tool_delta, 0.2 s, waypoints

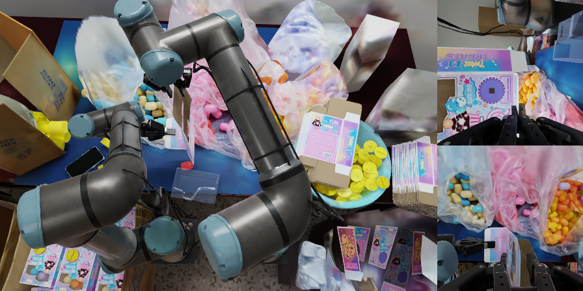R -124 777 485, 17 99 -2, 99 -17 2, 33. L -164 988 452, 98 17 -1, -17 98 0, 2. Camera 1209, 0 93 38, 100 0 0

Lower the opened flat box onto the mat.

R475500500502497494501 L499500500502500500499
